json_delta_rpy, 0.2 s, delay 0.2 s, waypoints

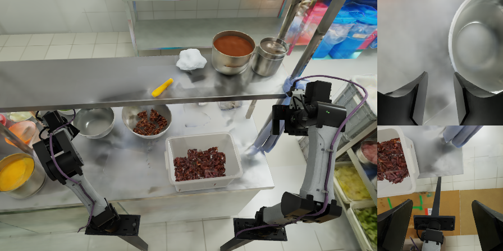R 277 -339 450, 51 1 -86, 0 -100 -2, 87. L 402 589 162, 55 44 -71, 78 -58 24, 37. Camera -162 16 1117, 56 -1 -83, 2 -100 3

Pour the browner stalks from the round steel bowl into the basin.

{"right": {"position": {"x": -0.1, "y": 0.0, "z": 0.2}}, "left": {"position": {"x": -1.6, "y": -1.5, "z": -1.3}, "rotation": {"roll": 0.0, "pitch": 0.5, "yaw": -0.1}, "grip": 0.44}}
